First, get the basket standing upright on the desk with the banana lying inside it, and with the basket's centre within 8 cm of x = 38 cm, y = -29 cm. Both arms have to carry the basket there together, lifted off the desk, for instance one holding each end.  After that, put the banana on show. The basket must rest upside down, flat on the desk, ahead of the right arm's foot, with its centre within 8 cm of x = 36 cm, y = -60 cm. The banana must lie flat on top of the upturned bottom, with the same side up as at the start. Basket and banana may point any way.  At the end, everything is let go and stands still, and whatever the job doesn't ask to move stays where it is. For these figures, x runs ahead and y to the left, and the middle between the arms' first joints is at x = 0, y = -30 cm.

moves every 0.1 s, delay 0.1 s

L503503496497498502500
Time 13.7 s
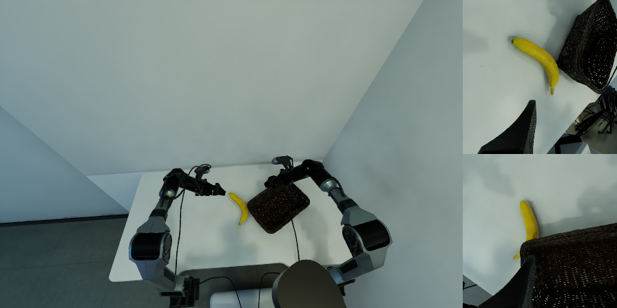C550 R539687359453584527584533543100 L469687348564577507574441468100

L507507491494496504500
L514514481489492508493
L518518474486489511493
R493506500499499497500 L520520468485484515490
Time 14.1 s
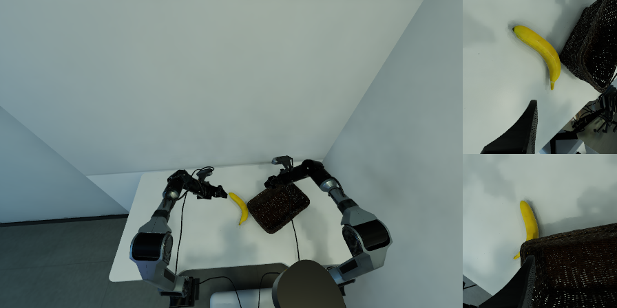C550 R539687359453584527584533543100 L473692342558582501580444479094

R486513501497497494500 L520521464486480518494
R470525502496495487492 L519520462489477520490
R458531503497493481492 L517519462492475520492
R445537501500492477489 L515517463498472518488
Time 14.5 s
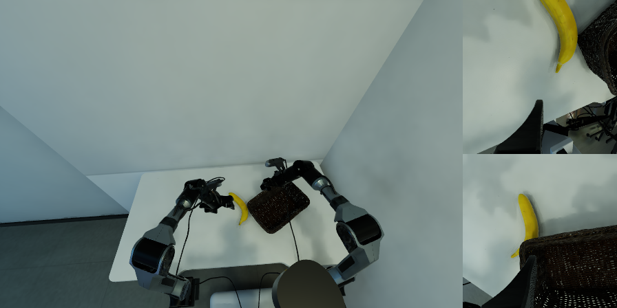C550 R530695359463590521585525547094 L480699328538593497593463506082

R440538499503492475492 L514515464503470517492
R437538497507493476490 L515510465509469511487
R436536495510493478493 L517507467513468506490
R446537495510495481494 L519501470515472499488
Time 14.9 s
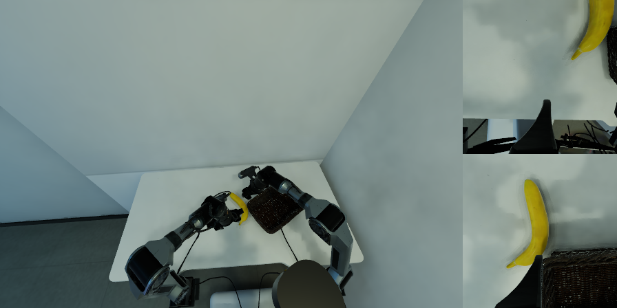C550 R509710357487597522582498557081 L486705314519598511591478534066

R457537496508496484500 L520498473515475493492
R476531500503498489500 L517495481512482491493
R492524504500500493500 L514494487509488491500
R501510505499502497500 L509494494506494494500
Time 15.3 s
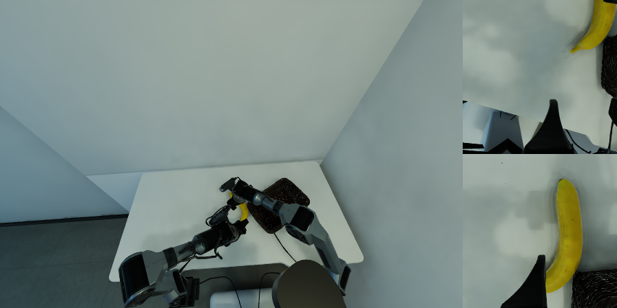C550 R498723354499597526577484562078 L492705306519594529580469551056

R502501505 L505495498504498496500
R501495505 L502496500502500498500
R501494505 L502496501
R502495505 L502496501
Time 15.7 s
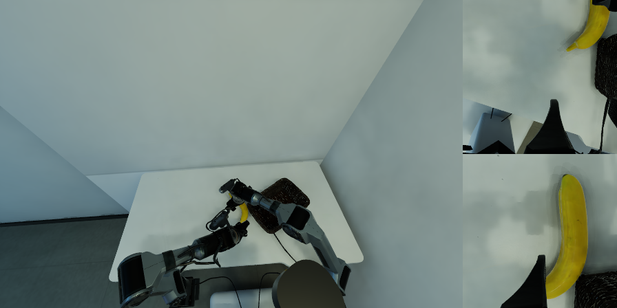C550 R498724354500597525577484561078 L492705306520593531578466552056

R502495505 L502496500
R502495505 L502496500
R502495504 L502496500
R502495504 L502496501
R502496504 L502497500
R502496504 L502497500
R502496504 L502497501
R502496504 L501497501
R502496504 L501497501
R501496504 L501497501
R501496503 L501497501
R500497502 L501497501
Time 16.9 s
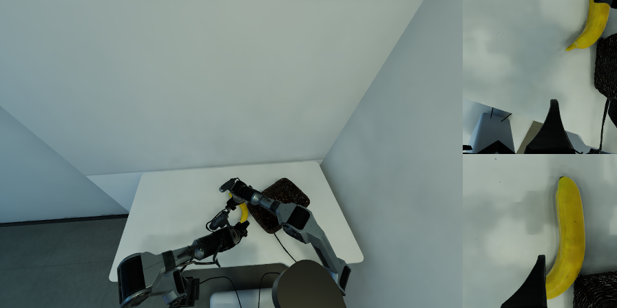C550 R498724355500597526578484561078 L493705306520593531578466552056

L501498501
L501498501
L501498501
L501498501
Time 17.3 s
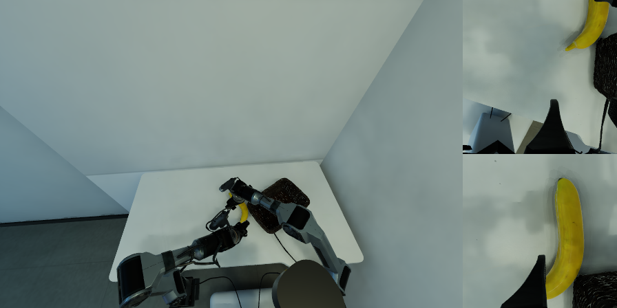C550 R498723356501597526578483560078 L493704306521592532578465551056

L501498501
L501498501
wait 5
R501507502
R501513504
R502524507500501499491
R502533510501501500491
R501535510501501500493
R501533509
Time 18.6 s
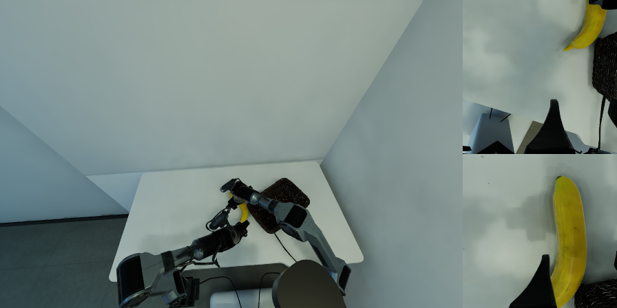C550 R500732358503597526579482559068 L493704306521592532578465551056

R500526507
R499519505
R499512502500500501460
R499506500500500501460
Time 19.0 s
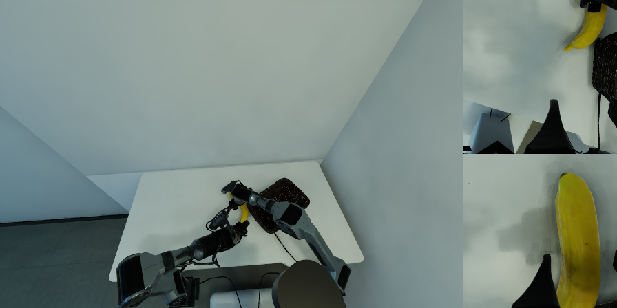C550 R500738360503597526579482559053 L493704306521592532578465551056

R499503500500499501475
R499503500500499501492
R498502500501499501493
R498502499501499501493
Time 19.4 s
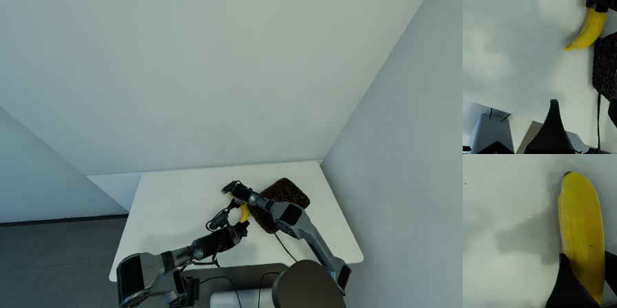C550 R500739360503597526579482558035 L493704306521592532578465551056

R498503499
R498502499
R498502499
R498502499
R498502499
R498502499
R498502499
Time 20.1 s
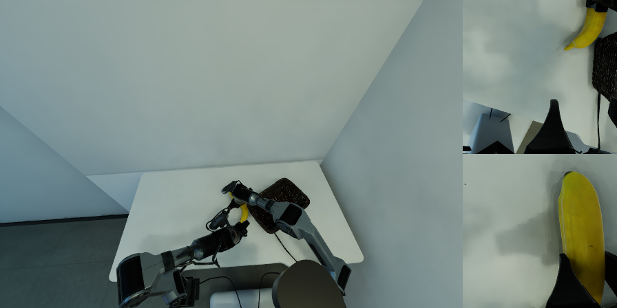C550 R500739360503596526579482558034 L493704306521592532578465551056

R499502499
hold
hold
hold
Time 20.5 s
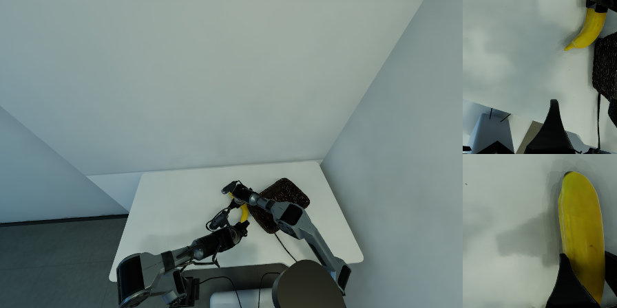C550 R500739360502596527579482559034 L493704306521592532578465551056

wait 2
R493496503
R487490506500500501490
R478475511502500502490
R472462513503500504504
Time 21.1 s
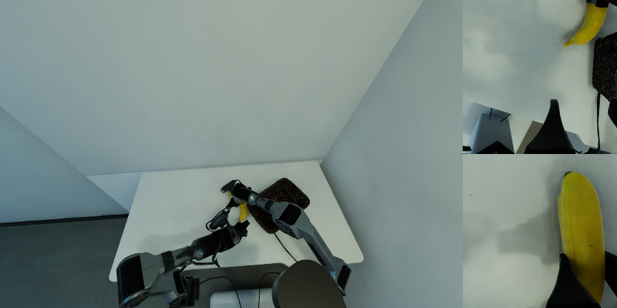C550 R496737363500596529580482558034 L493704306521592532578465551056

R480441506505500506500
R490427500507500508500
R505422498508502509500
R515419499509505510500
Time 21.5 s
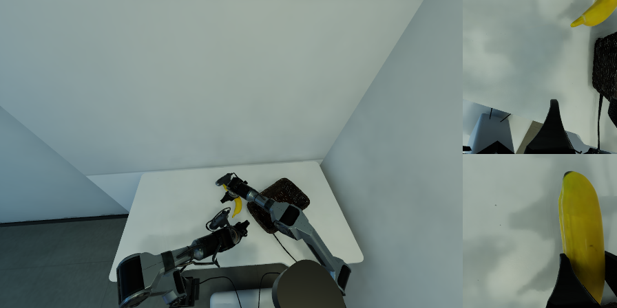C550 R491719366493593536581484556034 L493704306521592532578465551056

R539438500505514507500
R557457502501521505500
R572475502498527503500
R578483500496529502500
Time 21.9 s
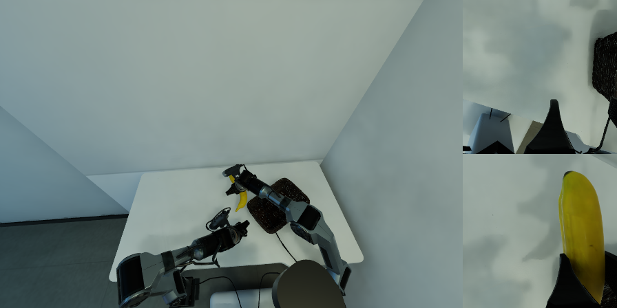C550 R506703366495592540591488540034 L493704306521592532578465551056

R578488494496529502500
R577489489496529502500
R576491482497529502500
R574492478497529502500
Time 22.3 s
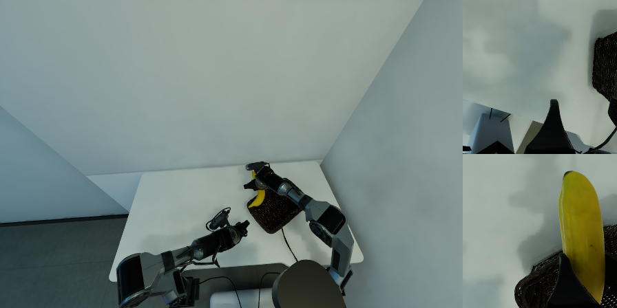C550 R531701363506593535599490509034 L493704306521592532578465551056

R571498473496529501500
R568503471496529500500
R550520476492522498500
R532533484488514496500
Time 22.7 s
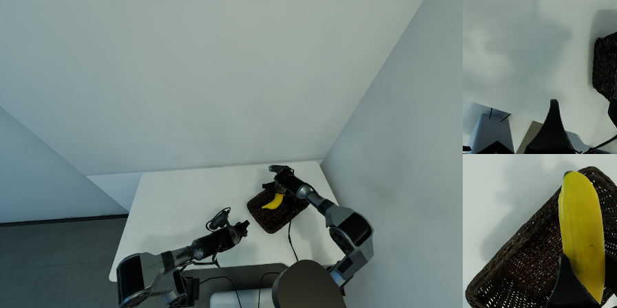C550 R553703354517595527597489479034 L493704306521592532578465551056

R515532492489507496500
R506527495491503497500
R501515496494502499500
R500506498497502500500
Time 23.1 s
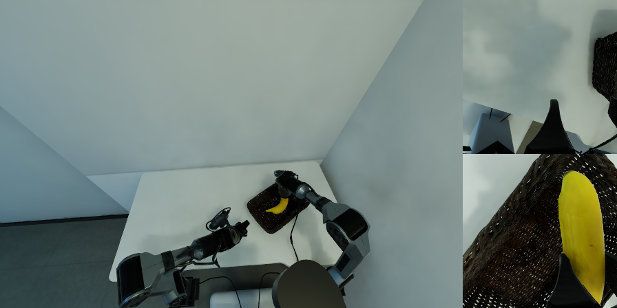C550 R557713352522596517595482476034 L493704306521592532578465551056

hold
R500499498
R501498498
R501498498
R501498498
R500498498
R500498498
R501498499
R501498499
R501498499
R500498498
R500498498
R500507499
R500516499
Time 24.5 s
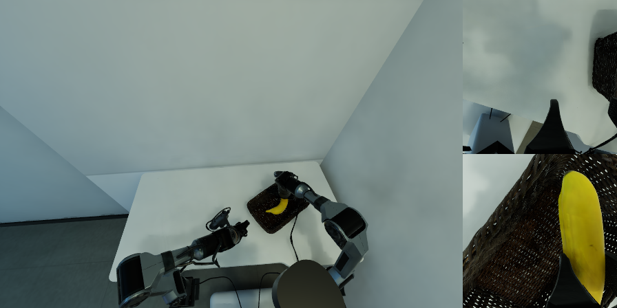C550 R557713352522596516595482475034 L493704306521592532578465551056

R500530498
R500540499499502500500
R501543500
R501542501
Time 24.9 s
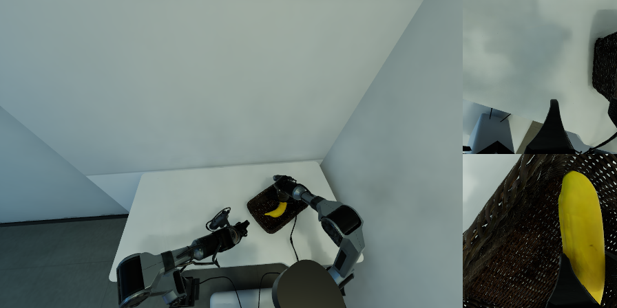C550 R556725351522597514595482474034 L493704306521592532578465551056

R501532502
R501522502
R501511502501500500524
R502504501500500499524
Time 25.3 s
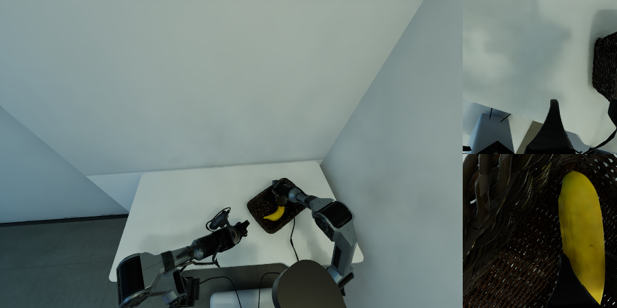C550 R556734351521597514595483474042 L493704306521592532578465551056

R502501501500500499514
R502501500
R503501500
R503501500
R502501500
R502500500
R502500500
hold
R502500500
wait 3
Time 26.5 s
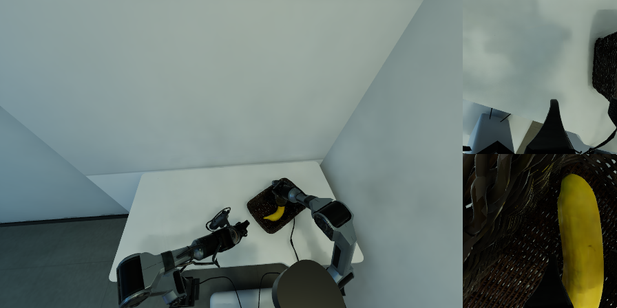C550 R556734351522597515595483474056 L493704306521592532578465551056

R499492498 L508500505
R497483497 L517500510
R492464495 L533504522
R488446494 L544509531
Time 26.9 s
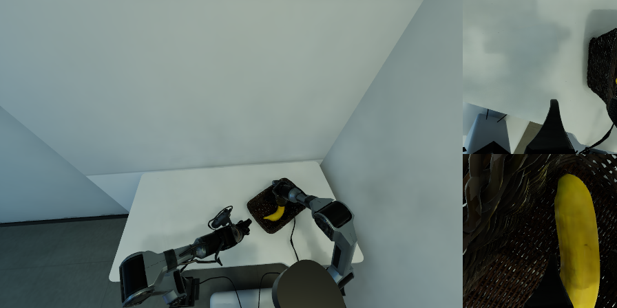C550 R557731351523596514594481473056 L498703309522592532578464550056

R487435492500496504500 L549514536500499500500
R490432490498493506500 L548518537
R502456494492486510500 L536518529
R513480498488480513500 L525515521
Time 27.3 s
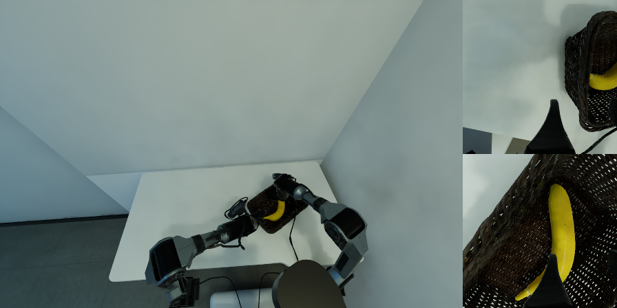C550 R554711350517597514597486479056 L514707320522592533578463550056

R521496504488475517500 L511510511
R521498507491473520500 L504507505
R520495512498472522500 L500505502
R519493516503472523500 L499505502
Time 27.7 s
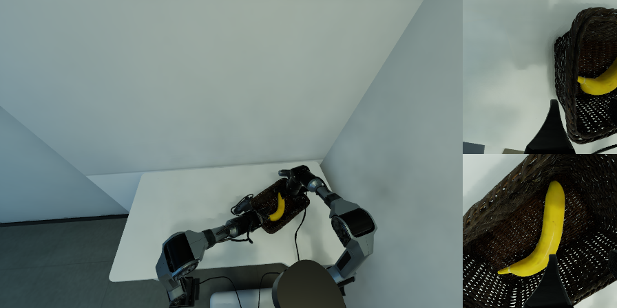C550 R563711352495600504600504504056 L518709323522592533578463550056

R521490520510473522500 L499505501
R523487523515474521500 L498505501
R526484526520475519500 L498505501
R530483529524477517500 L498505501
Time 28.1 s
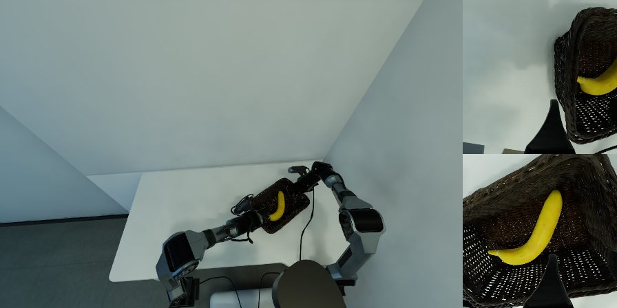C550 R572709357470595508591526532056 L518709323522592533578463550056

R528492529522481513500 L498505501
R526502527518484509500 L498504501
R513511520509490506500 L499504501
R503514513502495503500 L499503500
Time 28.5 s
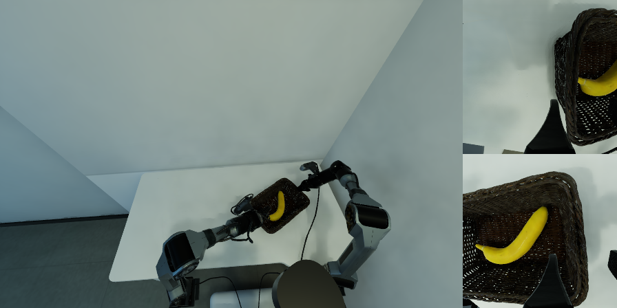C550 R582711365456588517580530551056 L517710323521592533578464550056

R497508508 L499502500
R496500506
R496496506503499501500 L500502500
R496495506503499501500
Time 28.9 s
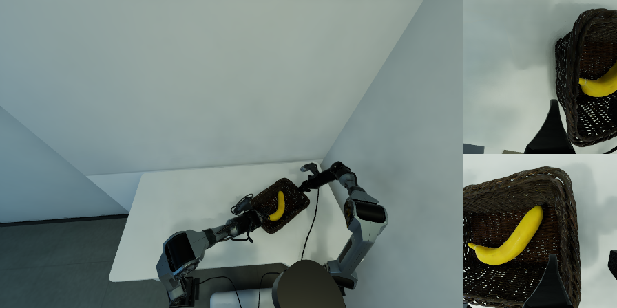C550 R582714365455588515580532551056 L517710323521592533578464551056

R496495506503498501500
R496495506503498501500
R496495506503499501500
R496495506503499501500
R496495505503499501500
R496495505503499501500
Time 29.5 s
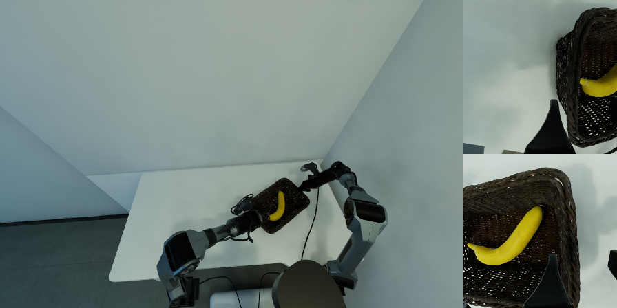C550 R582714365455588515580532551056 L517710323521592533578464551056

R496495505503499501500
R496495505503499501500
R496495505503499501500
R496495505503499501500
R496495504
R497496504
R498497503
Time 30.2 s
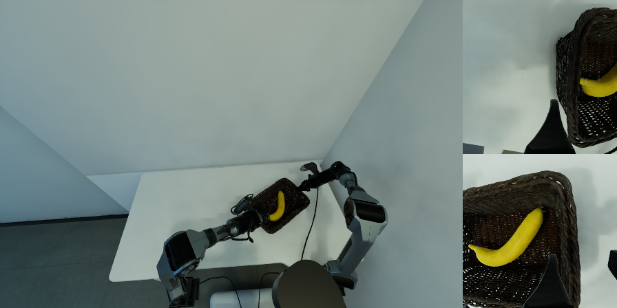C550 R581714366454587516579532552056 L517710323521592533578464551056

R499497502
R499498502
R499498501
R497503502 L501506502
R494509503 L501511504
R490517504 L503520507
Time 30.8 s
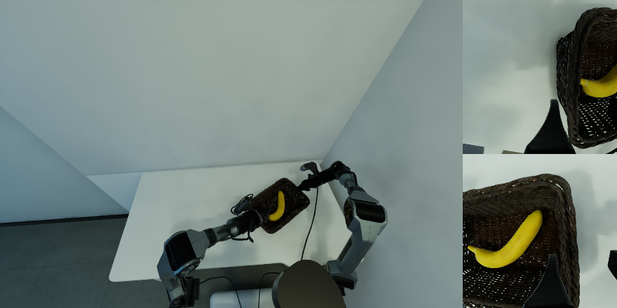C550 R581714367454587518579531553056 L518711324521592532578464551056

R486525503 L504526509
R485531502498499501489 L504530510500500501488
R485532502498499501489 L503531511500500501488
R488526501498500501489 L501525509501500501489
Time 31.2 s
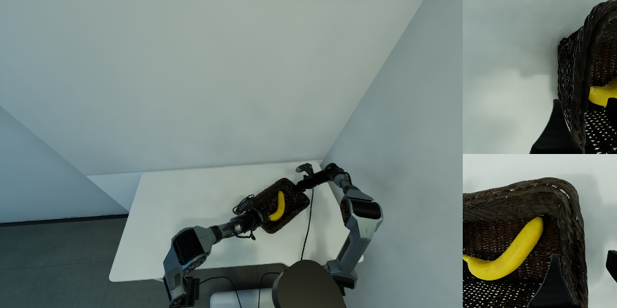C550 R576721369454587518579531554047 L520720327521592532578465551045

R490521500498500500494 L501519507501500501494
R494514499499500500460 L499511504501500501460
R497509497499500500460 L498507502500500501460
R498506496498500501475 L498503501500500500474
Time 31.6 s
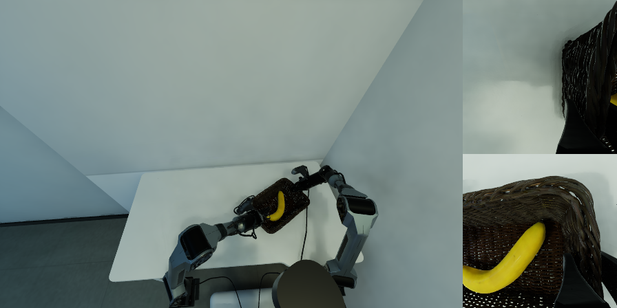C550 R574725370454587518578531554015 L520724328521593532578465551014

R499505496498500500487 L498502501501500500486
R499505496498500500487 L498502500500500500486
R499505496498500500487 L498502500500499500486
R499505496 L498501500
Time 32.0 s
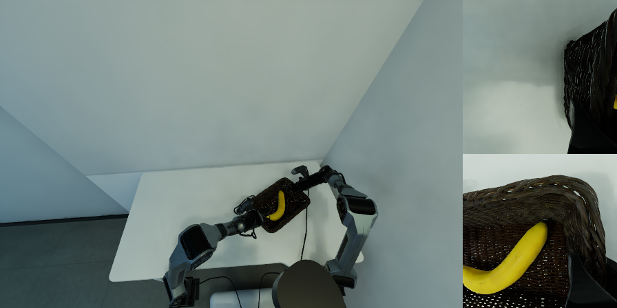C550 R574725370454587518578531554015 L520725328521592532579465551014

R499505496 L498501500
R499505496 L498501500
R499505496 L498501500
R500505496 L498501500
R500505496 L498502500
R500504496 L498502500
R500504496
R500504496 L498501500
R500504496
R500504496
R500504496
R500504497
R500504497
R500504497
R500504497
R499493498499501501490 L501490502501499499490
R498482499500501502490 L503478503501500498490
R497467499 L502463503
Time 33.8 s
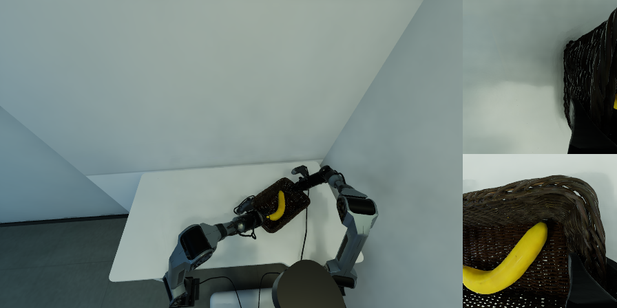C550 R574725370454587518578531554015 L520724328521592532579464550014

R496451500 L502447505502501497490
R488449499501506501490 L488446513503505497490
R480454497502511501490 L474453520503509497490
R472469496502515501490 L459469527503513498490
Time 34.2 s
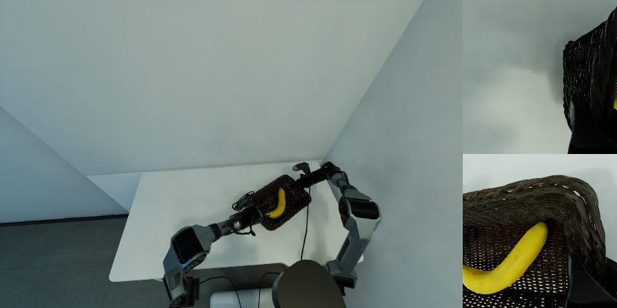C550 R571714369454586520581532550015 L516712330522592532582465546014

R466482494501517501490 L452481530503515498490
R463489492501518501490 L450489533503516498490
R462490492501519501490 L450490535503517498490
R462489492502519501490 L451490535503516497490
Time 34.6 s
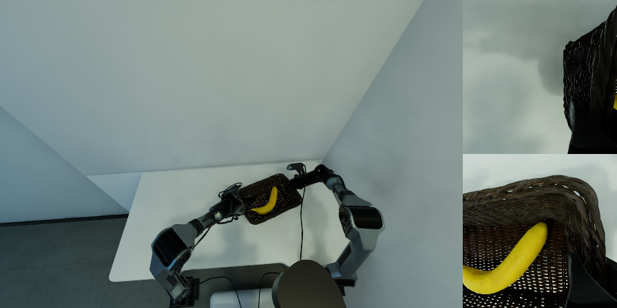C550 R560712366458587527589533533015 L497710339526593526589466530014

R461488493502519501490 L452491535503516497490
R460489492502518501490 L454492533503516498490
R459490492503518501490 L455493534503516498490
R467502496503515501490 L466505530503512498490
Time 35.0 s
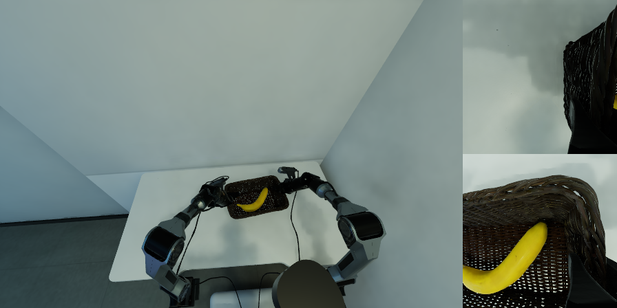C550 R546713362465587534594533514015 L480710347531593519593466512014

R475514500504512501490 L476517527504509498490
R487525501503507500490 L489527518503504498490
R495531503502503500490 L497533511502501498490
R499525503 L501527507
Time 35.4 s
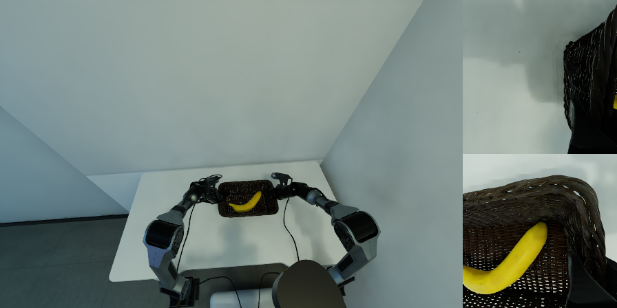C550 R540722359469588536595532504015 L472720351533593514594466503014

R500517503502499499490 L502519507502499498490
R499505505503499500535 L502506509503499498534
R500504503501499499535 L502504505502499499534
R500503502500499500526 L502502503501499499526
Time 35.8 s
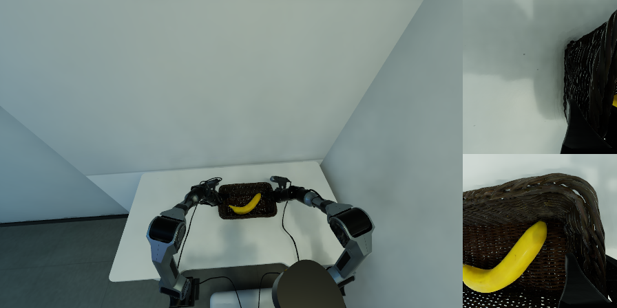C550 R541728358469588536595531504042 L472725352534593516594465505040

R499495505502499500507 L504499503502501499507
R498493506 L504498503502503499500
R498493506 L504498503502503500500
R498492506 L504498503502503500500
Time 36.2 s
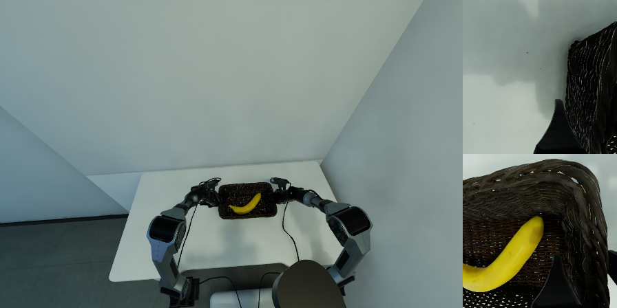C550 R541728358469588535595531504048 L472725352534593516593465507047

R499492506 L504498503503503499500
R499493507 L504498503503504500500
R499493507 L504498503503504500500
R498493506 L504498503503504500500
R498492506 L504498503503504500500
R498492506 L504498503503504500500
R499493507 L504498503502504500500
R499492507 L504498503502504500500
R499492507 L503498503502503500500
R498492506 L503497503502503500500
R498492506 L503497503503503500500
R498492506 L503497503502503499500
R499492507 L503497503502503499500
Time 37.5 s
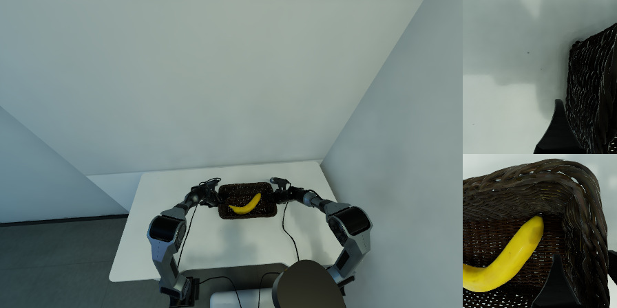C550 R541728358470588535595531504048 L472725352533593516593465508047

R499493507 L503497503502504500500
R499493506 L504497502502503500500
R498493506 L504497502502503500500
R501485503 L504497503503503499500
R504476499 L503497503505502499500
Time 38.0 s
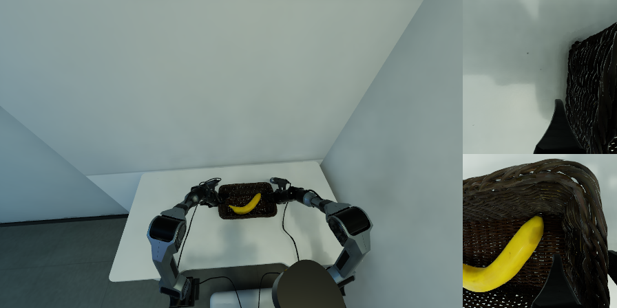C550 R541728358470588536595531504048 L472725352534593516593465507047

R510458490 L503497504507501499500
R516445482502499500500 L503496504509501499500
R510454486503488496500 L504493505511501499500
R500469492504478492500 L506492505512501499500
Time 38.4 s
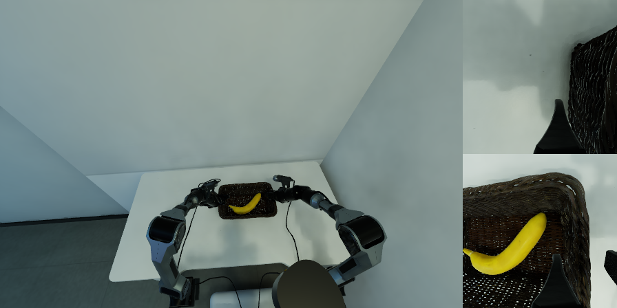C550 R544715354469588537595531508048 L471726352533592522593464507047

R491483500506470489500 L507492505512501498500
R487486505508467489500 L507492505511501498500
R484489507508465489500 L506492504509501499500
R483492506508465489500 L506492504507502500500
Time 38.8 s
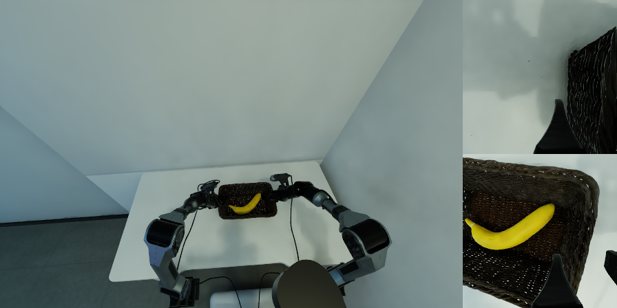C550 R541712354467589531590519540048 L472726353534589531593463506047

R483492505508464490505 L506493503505502500500
R484492504508464490505 L505494502504503500500
R484492504508464491500 L505494502504503500500
R484492504508465491500 L505494501503503500500
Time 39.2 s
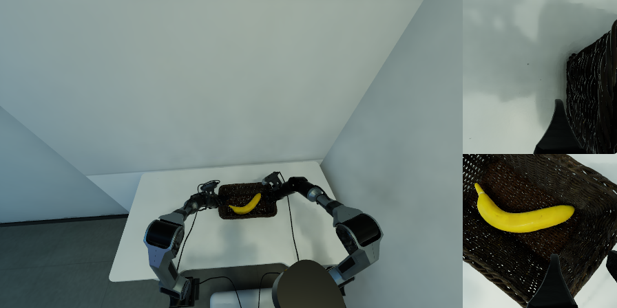C550 R536712355466591524569507572053 L472726354533588533593463505047

R484493504508465492500 L505494502503503500500
R484493504508465492500 L505494502503503499500
R485493503509464492500 L505494501503503499500
R485492502509464493500 L505494501503503500500
